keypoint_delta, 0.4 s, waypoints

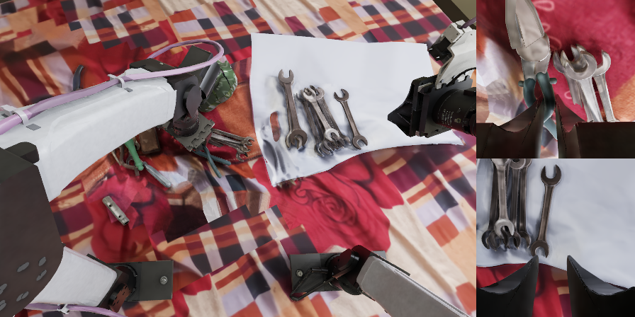R 329 419 216, -20 72 66, 94 -4 33, 29. L -85 539 190, -11 99 12, 63 -2 78, 11. Camera 584, 1 96 27, 100 -2 0

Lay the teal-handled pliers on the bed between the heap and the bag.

R500500500496500499504500502 L503525491494502477508500494
